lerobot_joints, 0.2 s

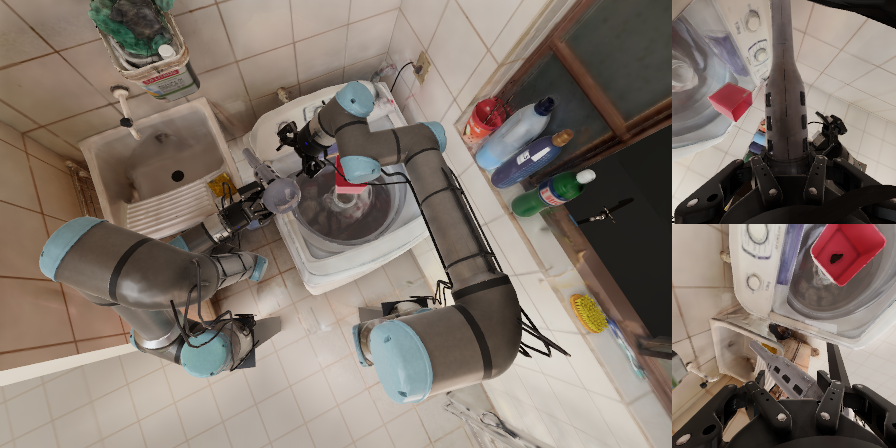R joints 98 -86 97 -106 -58 -120, 490 47 197, -1 53 -85, -78 -54 -33, 83. L joints 65 -67 144 -257 -126 -294, 418 82 170, 49 -87 0, 36 20 91, 65. Camera 102 -8 993, 24 -7 -97, -10 -99 5
{"right_j1.pos": 98.0, "right_j2.pos": -86.0, "right_j3.pos": 96.9, "right_j4.pos": -105.7, "right_j5.pos": -58.2, "right_j6.pos": -119.6, "right_grip.pos": 94, "left_j1.pos": 64.9, "left_j2.pos": -66.7, "left_j3.pos": 144.3, "left_j4.pos": -257.3, "left_j5.pos": -125.7, "left_j6.pos": -294.2, "left_grip.pos": 74}

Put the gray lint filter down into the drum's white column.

{"right_j1.pos": 89.9, "right_j2.pos": -88.2, "right_j3.pos": 112.5, "right_j4.pos": -112.3, "right_j5.pos": -36.1, "right_j6.pos": -136.6, "right_grip.pos": 100, "left_j1.pos": 65.0, "left_j2.pos": -69.5, "left_j3.pos": 144.1, "left_j4.pos": -254.5, "left_j5.pos": -125.8, "left_j6.pos": -314.7, "left_grip.pos": 27}
